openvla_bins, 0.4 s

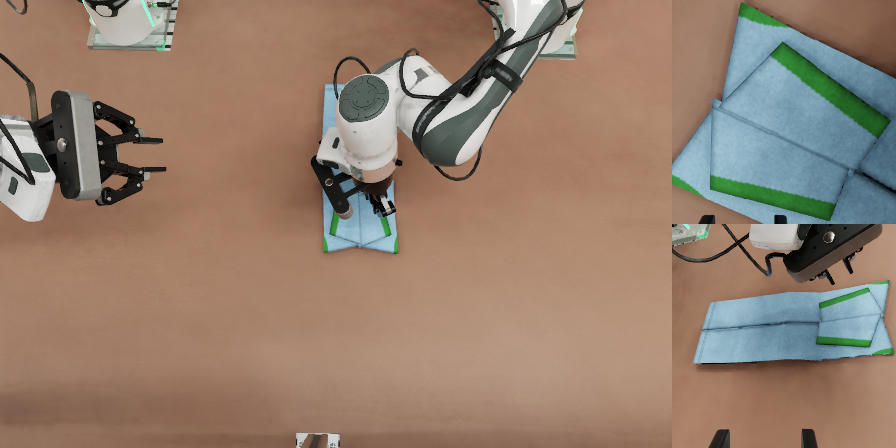R -266 -100 719, 59 -9 80, 9 99 5, 39. L 78 -44 982, 10 36 93, -41 -83 37, 33. Camera 1040, 0 -32 -95

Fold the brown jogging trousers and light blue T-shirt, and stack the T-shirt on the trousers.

128 128 128 128 128 128 111 134 149 130 132 134 171 94
